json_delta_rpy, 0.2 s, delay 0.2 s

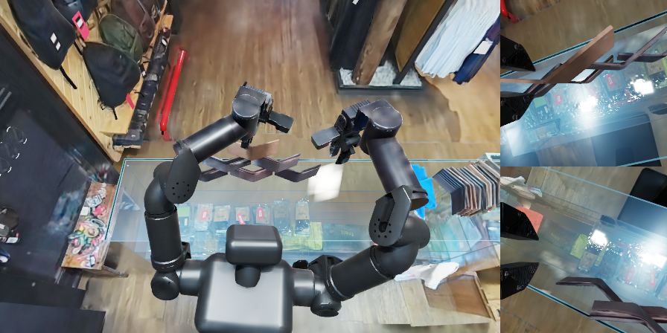R 447 -286 309, 4 -6 -100, 89 46 0, 27. L 481 46 301, 1 12 -99, -97 25 2, 27. Camera -107 -5 1174, 49 3 -87, 9 -100 2

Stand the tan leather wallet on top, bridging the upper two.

{"right": {"grip": 0.27}, "left": {"position": {"x": -10.7, "y": 12.7, "z": 13.2}, "rotation": {"roll": -1.7, "pitch": 0.4, "yaw": 0.0}}}
